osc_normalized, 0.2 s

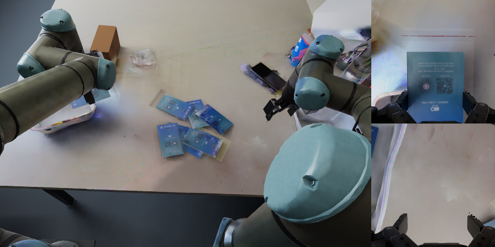R 485 -364 129, -3 3 -100, -33 94 4, 87. L 547 315 112, 0 0 -100, -89 -46 0, 79. Camera 5 -3 858, 51 -4 -86, 2 -100 6

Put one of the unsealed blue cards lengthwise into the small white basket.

[0.104, 0.348, -0.071, 0.033, 0.018, 0.228, -1.00, -0.054, 0.354, -0.017, 0.002, 0.003, 0.000, -0.52]
